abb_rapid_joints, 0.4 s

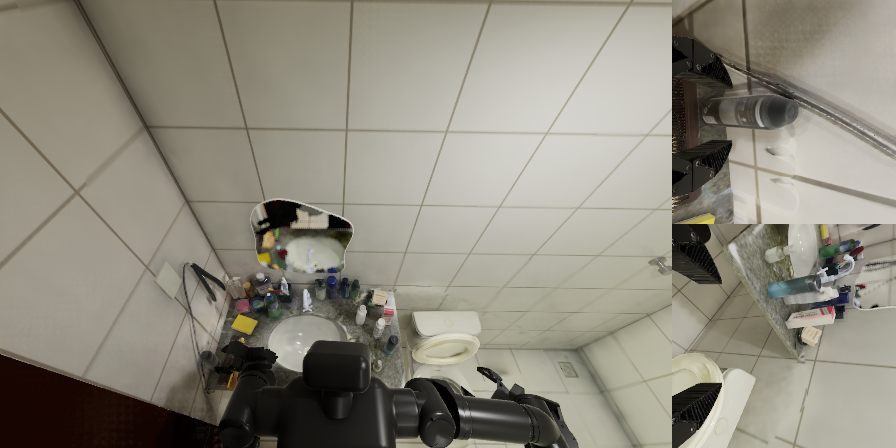R joints 41 -84 56 -67 -104 -82 55, 173 -529 123, 70 56 -44, 62 -78 0, 105. L joints 27 9 4 -119 38 -1 85, 233 492 87, 7 88 -47, 100 -8 0, 62. Camera -99 9 1309, 68 0 -73, 1 -100 1
T_ROB_R: MoveAbsJ [41.0,-84.5,55.8,-67.5,-103.7,-82.1,54.8], vmax, fine, tool0;
T_ROB_R: g_MoveTo 105.2;
T_ROB_L: MoveAbsJ [27.0,9.4,4.2,-118.7,37.7,-0.8,85.4], vmax, fine, tool0;
T_ROB_L: g_MoveTo 61.5;

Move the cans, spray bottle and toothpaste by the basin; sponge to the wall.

T_ROB_L: MoveAbsJ [23.0,8.8,7.0,-112.7,38.5,-2.4,84.9], vmax, fine, tool0;
T_ROB_L: g_MoveTo 61.7;
